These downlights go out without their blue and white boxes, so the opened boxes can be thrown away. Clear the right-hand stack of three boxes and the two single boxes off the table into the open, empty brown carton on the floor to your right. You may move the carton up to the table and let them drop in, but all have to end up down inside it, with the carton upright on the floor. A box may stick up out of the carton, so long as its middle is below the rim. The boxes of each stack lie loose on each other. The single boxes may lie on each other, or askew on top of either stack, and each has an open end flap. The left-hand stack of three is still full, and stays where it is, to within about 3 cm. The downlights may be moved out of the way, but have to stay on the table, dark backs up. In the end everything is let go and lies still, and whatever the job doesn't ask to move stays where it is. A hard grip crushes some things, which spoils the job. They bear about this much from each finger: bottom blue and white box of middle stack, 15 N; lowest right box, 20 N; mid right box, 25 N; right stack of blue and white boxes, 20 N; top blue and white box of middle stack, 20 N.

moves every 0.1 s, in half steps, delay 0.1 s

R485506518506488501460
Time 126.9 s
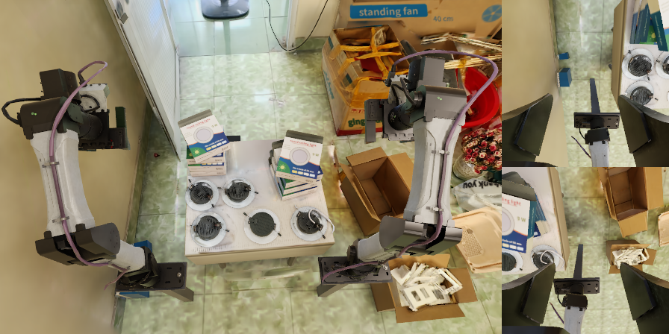C561 R582668362499589546600502498087 L403664357503589545600495504087

R469512534512474502460
R451524548516460504460
R430526553517448506479
R413528559521436509486
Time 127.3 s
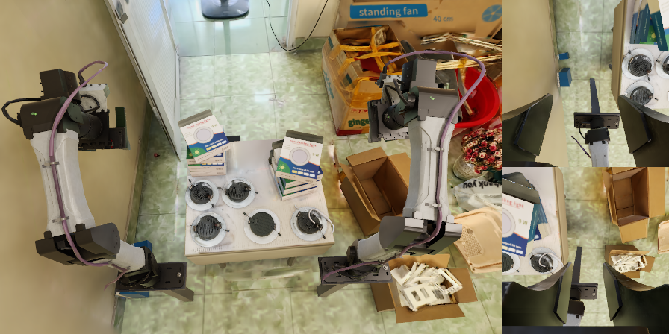C561 R579672366494588547600503508035 L403664357503589545600495504087

R403530564523428509500
R394538564522420513500
R388546566520414515500
R388552566516412516500
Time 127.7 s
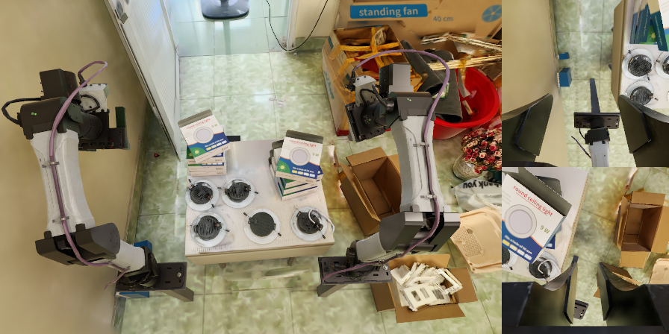C561 R564680375471584547589505545027 L403664357503589545600495504087

R387556561512412518500
R392550552509414519500
R395544542505416521500
R406526536505422521500
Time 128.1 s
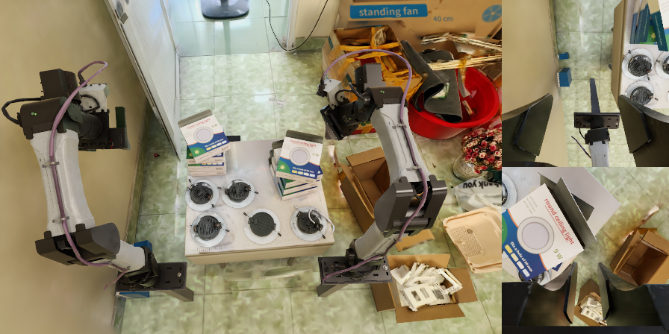C561 R551691384452582533568510573027 L403664357503589545600495504087

R415510531505430521500
R429500515502440518500
R439498502496448516500
R452496498494460513500
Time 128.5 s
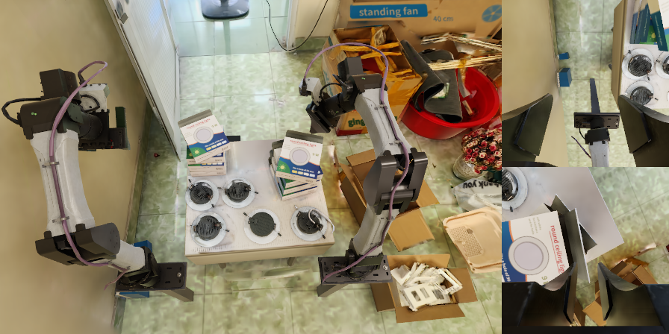C561 R540695394439577518539509592027 L403664357503589545600495504087

R460496497492470511500
R472496486491480509500
R477494479489486509500
R479496473489490509500
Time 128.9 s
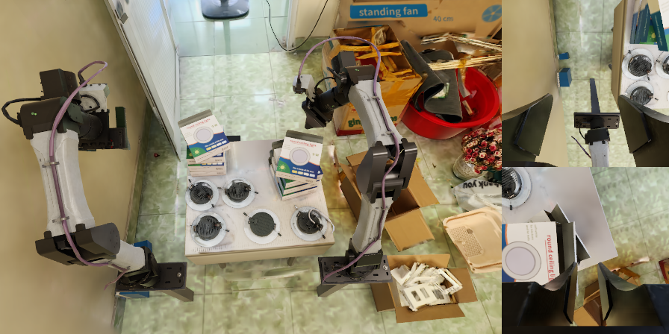C561 R538695397436576514530508595027 L403664357503589545600495504087

R481494475489492509500
R481496477489494509500
R483496478489494507500
R485498480491494507500
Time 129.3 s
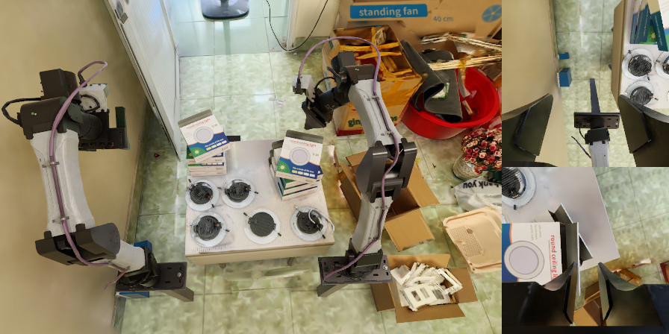C561 R537695396435575511528510595027 L403664357503589545600495504087

R490498485494496503500
R495500491
hold
hold
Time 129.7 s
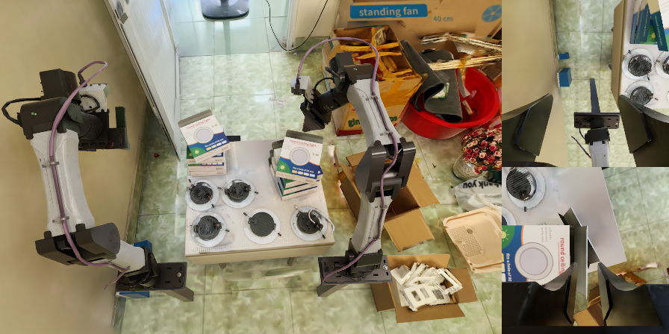C561 R535695394433574507526514596027 L403664357503589545600495504087

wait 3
R498504498500500500500
R497506494498498500500
R495514489494498499500
R494520487492498499500
R498532488488500498500
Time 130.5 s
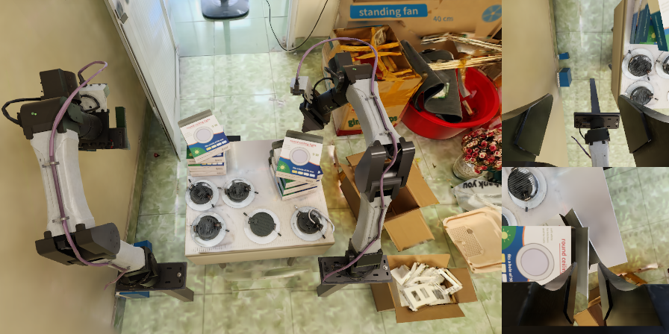C561 R535695393433574507525514596027 L403664357503589545600495504087

R500542488486500498500
R502552488482500498500
R501556490482500498500
R501550492484500498500
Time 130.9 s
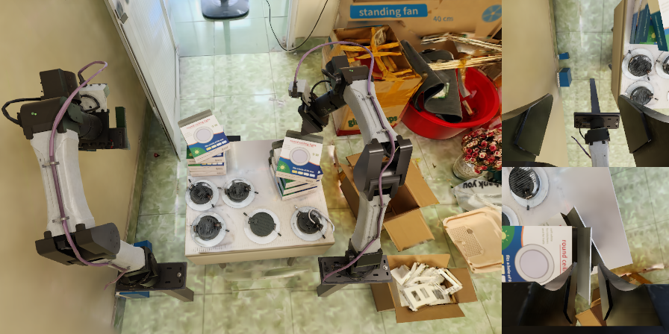C561 R534699393434575503525518595027 L403664357503589545600495504087

R501544490486500498500
R501530492490500499500
R501520492492500499500
R501516492
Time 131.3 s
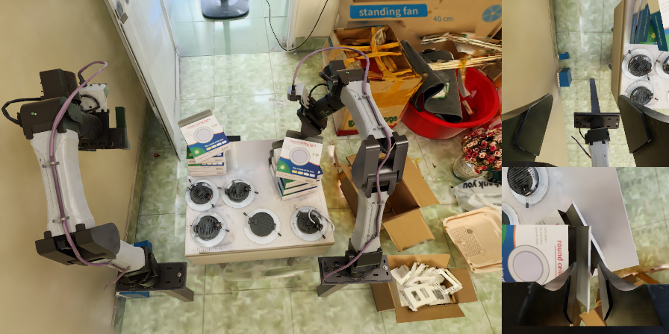C561 R534703393434575499525523594027 L403664357503589545600495504087

R501514492
R501512492
R501512492
R501512492
R501510494
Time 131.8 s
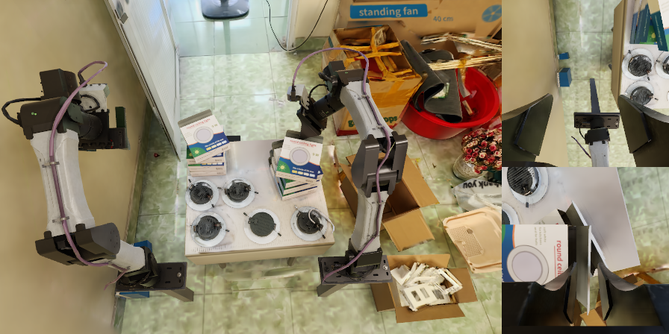C561 R534704392434575498525524594027 L403664357503589545600495504087

R501506496
hold
hold
hold
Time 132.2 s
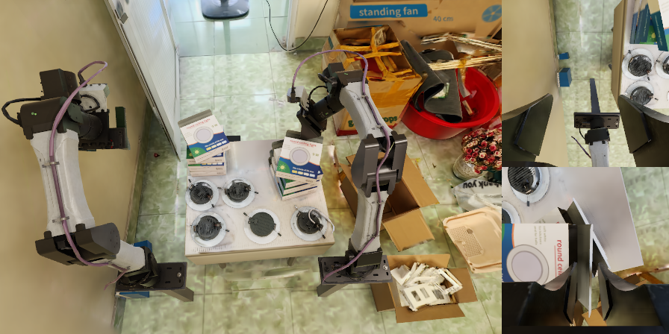C561 R534705392435576497525525594027 L403664357503589545600495504087

hold
R500498500500500500478
R500500500500500500478
R500500500500500500489
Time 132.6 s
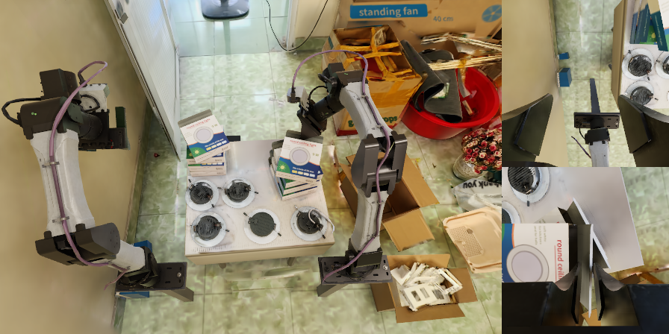C561 R534705392434575497525525594011 L403664357503589545600495504087

hold
hold
hold
R500486498506500499506
R501474496510502497500
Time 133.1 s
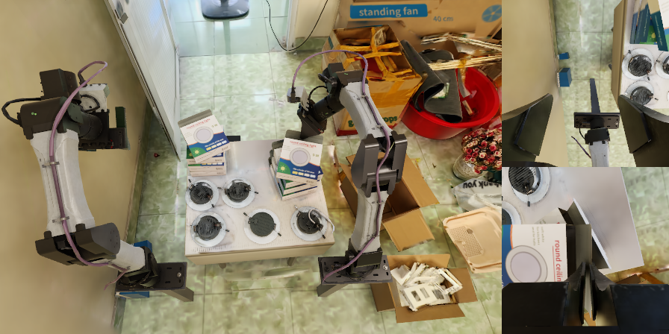C561 R534705392434575497525525594006 L403664357503589545600495504087

R499450490521502497500
R498426484531502494500
R495392475543502492500
R497364477556504489500
